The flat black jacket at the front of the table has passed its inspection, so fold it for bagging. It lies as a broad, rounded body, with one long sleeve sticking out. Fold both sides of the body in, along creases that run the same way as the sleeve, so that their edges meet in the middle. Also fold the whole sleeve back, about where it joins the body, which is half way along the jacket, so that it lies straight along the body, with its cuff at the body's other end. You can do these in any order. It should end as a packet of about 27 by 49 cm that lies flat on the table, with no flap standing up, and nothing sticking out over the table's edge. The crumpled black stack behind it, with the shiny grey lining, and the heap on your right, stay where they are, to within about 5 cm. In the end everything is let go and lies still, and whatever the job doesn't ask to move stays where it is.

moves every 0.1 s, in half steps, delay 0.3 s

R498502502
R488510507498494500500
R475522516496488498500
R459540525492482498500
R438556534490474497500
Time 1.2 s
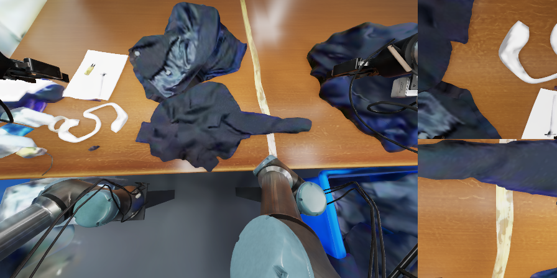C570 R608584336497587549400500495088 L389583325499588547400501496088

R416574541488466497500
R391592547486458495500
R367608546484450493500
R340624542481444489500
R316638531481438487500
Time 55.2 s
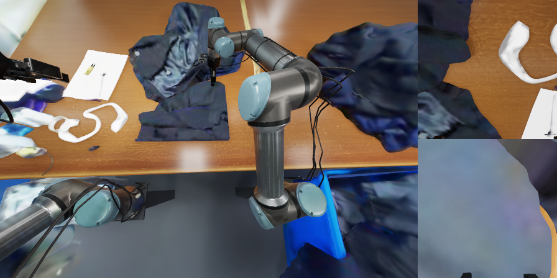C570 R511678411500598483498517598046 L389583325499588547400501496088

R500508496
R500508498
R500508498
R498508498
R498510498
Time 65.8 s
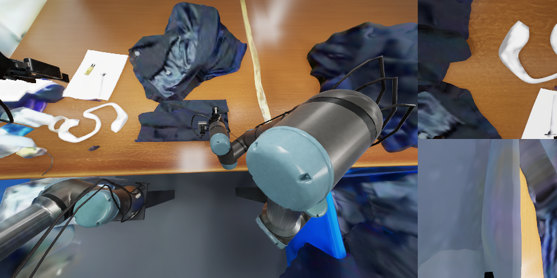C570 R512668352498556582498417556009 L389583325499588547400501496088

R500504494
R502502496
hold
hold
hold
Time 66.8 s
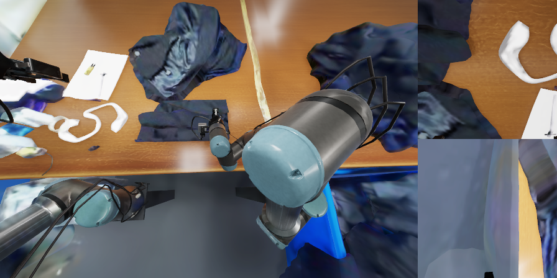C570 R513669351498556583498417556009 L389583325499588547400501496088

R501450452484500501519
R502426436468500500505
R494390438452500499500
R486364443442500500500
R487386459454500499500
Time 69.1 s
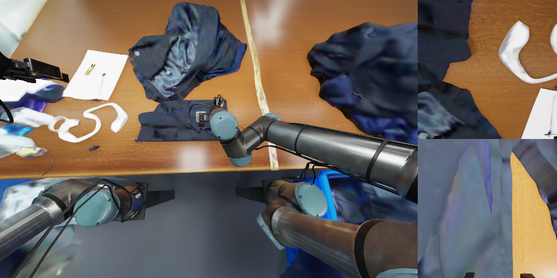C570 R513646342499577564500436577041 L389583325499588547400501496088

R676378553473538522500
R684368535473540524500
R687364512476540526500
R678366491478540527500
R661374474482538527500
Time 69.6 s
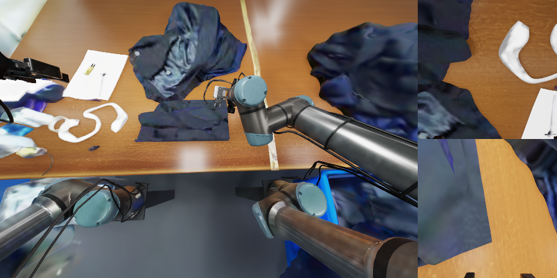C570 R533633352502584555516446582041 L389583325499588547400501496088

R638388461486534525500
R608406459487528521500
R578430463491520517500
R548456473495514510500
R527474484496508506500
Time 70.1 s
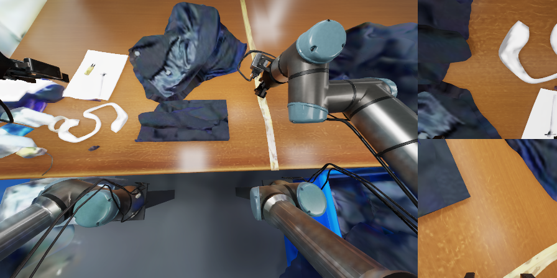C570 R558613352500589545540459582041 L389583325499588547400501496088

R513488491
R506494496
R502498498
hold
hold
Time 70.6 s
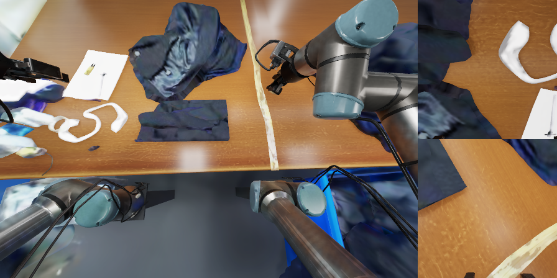C570 R566606348498591542548464580041 L389583325499588547400501496088

hold
hold
hold
hold
hold
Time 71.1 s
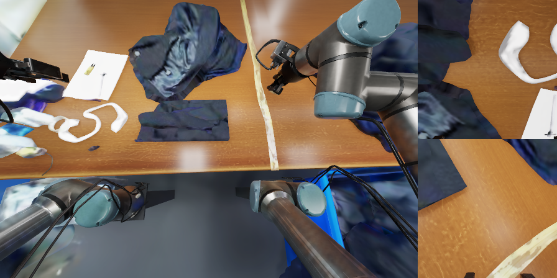C570 R566606348498591542548464580041 L389583325499588547400501496088

hold
hold
hold
hold
hold
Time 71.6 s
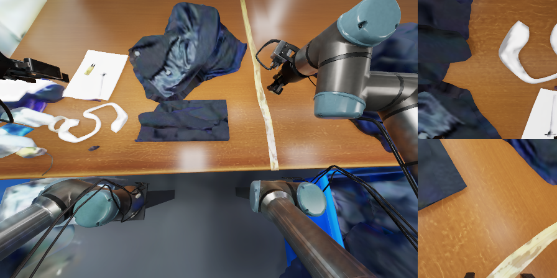C570 R566606348498591542548464580041 L389583325499588547400501496088

hold
hold
hold
hold
hold
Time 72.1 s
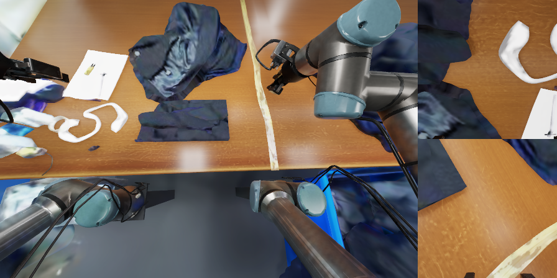C570 R566606348498591542548464580041 L389583325499588547400501496088

done
